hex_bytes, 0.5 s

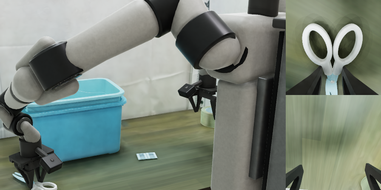R 210 399 1102, 1 100 -1, -58 1 82, 89. L -298 518 861, 0 100 1, -64 1 -76, 28. Camera 539, 0 29 96, 100 0 0

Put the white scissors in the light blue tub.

80080080080080080002378E72733A84D7D856DFFF
